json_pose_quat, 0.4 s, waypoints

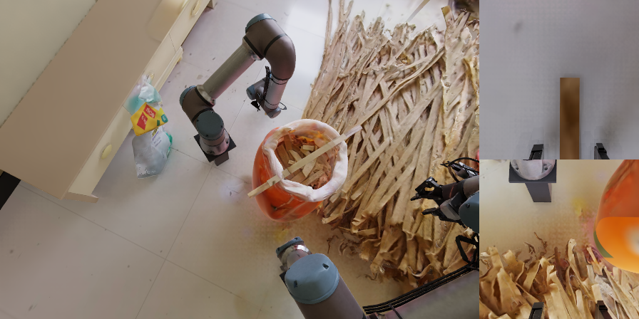R 400 -279 715, -13 -2 -99, -1 100 -2, 46. L 451 530 21, 0 0 -100, -82 57 0, 46. Camera -113 -28 1490, 14 22 -97, 85 -53 0
{"right": {"position": [0.400, -0.279, 0.715], "rotation": [0.067, 0.002, -0.998, 0.009], "gripper": 0.046}, "left": {"position": [0.451, 0.530, 0.021], "rotation": [0.000, -0.464, 0.886, 0.001], "gripper": 0.046}}

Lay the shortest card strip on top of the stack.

{"left": {"position": [0.450, 0.530, 0.016]}}
